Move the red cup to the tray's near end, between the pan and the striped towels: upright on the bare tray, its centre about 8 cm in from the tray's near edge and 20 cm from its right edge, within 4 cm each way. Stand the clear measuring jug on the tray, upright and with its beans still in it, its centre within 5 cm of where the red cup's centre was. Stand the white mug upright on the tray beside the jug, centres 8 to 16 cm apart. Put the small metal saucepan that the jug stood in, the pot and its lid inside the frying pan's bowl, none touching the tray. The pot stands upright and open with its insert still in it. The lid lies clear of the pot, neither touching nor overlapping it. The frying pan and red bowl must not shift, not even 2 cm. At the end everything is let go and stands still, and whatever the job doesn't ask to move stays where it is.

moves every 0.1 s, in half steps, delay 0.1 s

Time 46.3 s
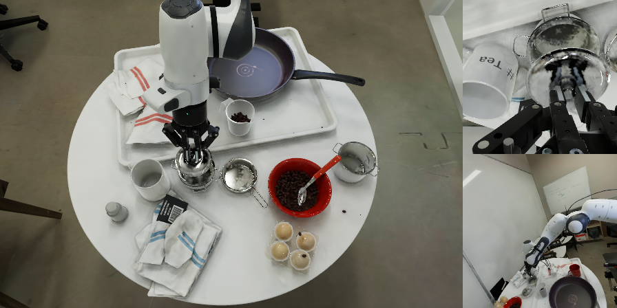C563 R477663332497594466600500491016e488562465

R499504502
R498508499
R498506496
R499502494
R500502493
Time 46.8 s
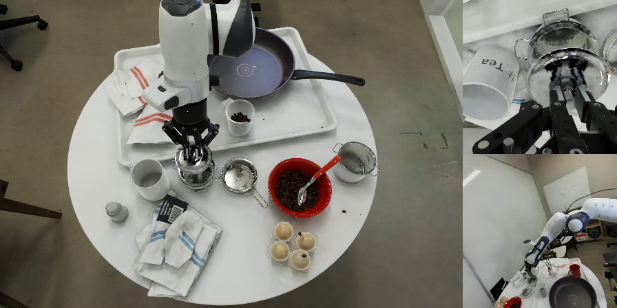C563 R477662334497594467600500492016e488560465

R500502493
R500502493
R499502494
R499502494
R499502494
R499502494
R499502494
R499502494
R499502494
R498500496
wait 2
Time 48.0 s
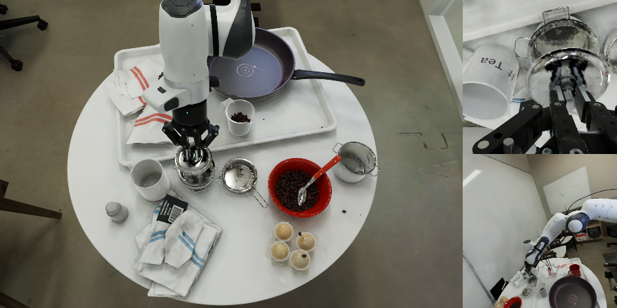C563 R477663333497594466600500492016e488561465

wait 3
R514486525
R528472547
R535464565
R543462588
R548462607
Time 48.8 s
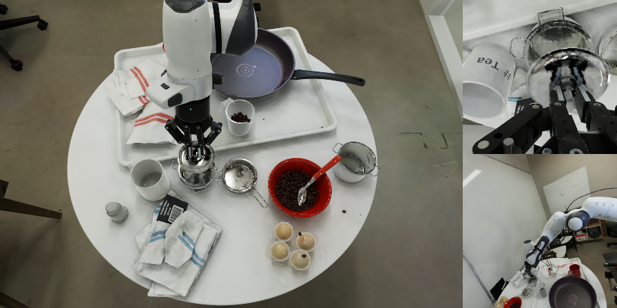C563 R479662334497594465600500492016e488558466

R548466621
R536472610
R533474615
R529476617
R531478624
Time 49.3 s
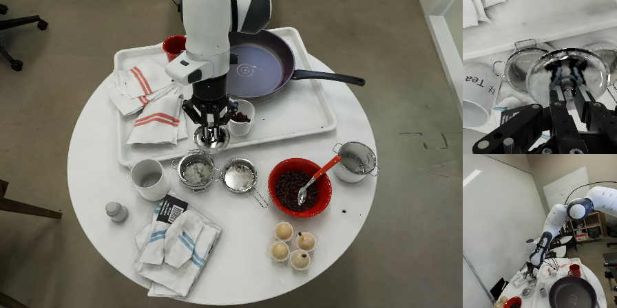C563 R489658347499594465600499493016e492542471

R524480609
R526478610
R526478613
R529478620
R522478605
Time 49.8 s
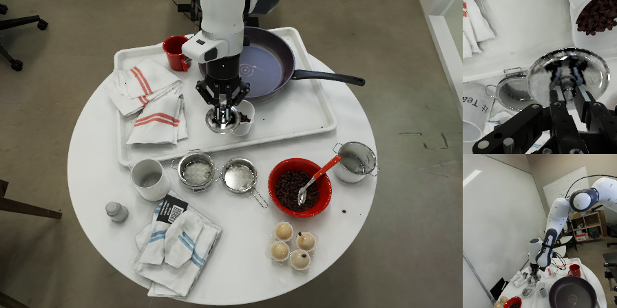C563 R496657361498594466600499494016e496532476

R526480608
R526480610
R529482617
R522482602
R522486605
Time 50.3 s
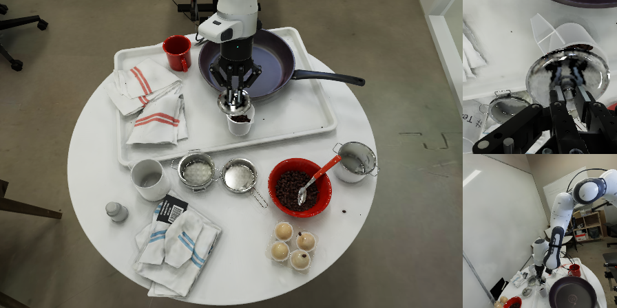C563 R504657375498594466600500494016e501524482

R523488608
R525492615
R520490599
R521496600
R521502600
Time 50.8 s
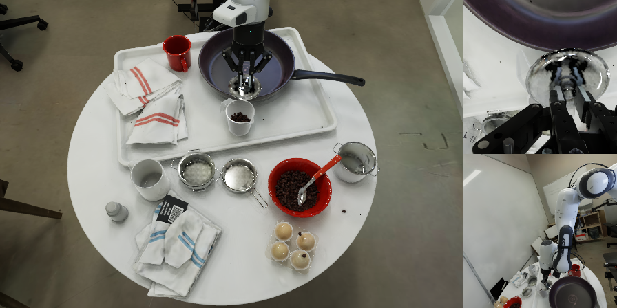C563 R511659388498594466600500494016e507519487

R522510605
R516508591
R514520587
R510532581498506499490
R510546581498506499490
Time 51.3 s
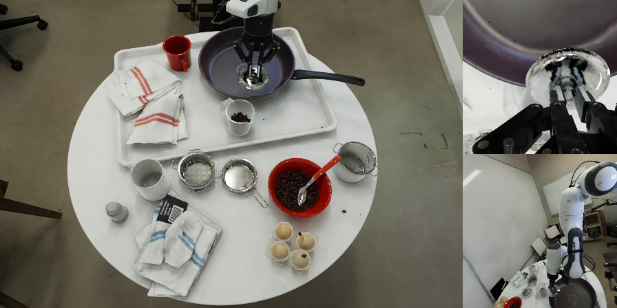C563 R518663401498594466600501494016e513518490

R503540567498506499490
R496552549498508499490
R489552532497508500490
R485554524497508500490
R486550519497508500490
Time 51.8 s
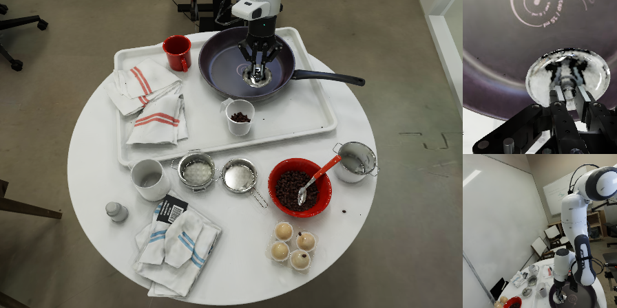C563 R521673410498594467600500495016e517522488

R489542515498508499490
R491526509498508499490
R492520504498508499490
R489514502497506500490
R487514501496506499490
